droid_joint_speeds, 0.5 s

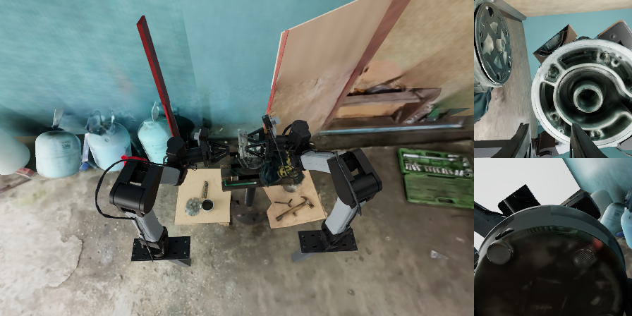R joints 21 102 46 55 -66 33, 321 -23 220, 5 100 -1, 83 -4 -56, 95. L joints -17 101 35 63 64 -84, 314 59 183, 17 -99 -3, -6 -4 100, 29. Camera -149 41 993, 47 -3 -88, -5 -100 0

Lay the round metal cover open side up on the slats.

[0.00, 0.06, -0.02, 0.20, -0.01, 0.10, 0.44, -0.04, 0.06, 0.01, 0.13, -0.02, -0.07, 0.72]
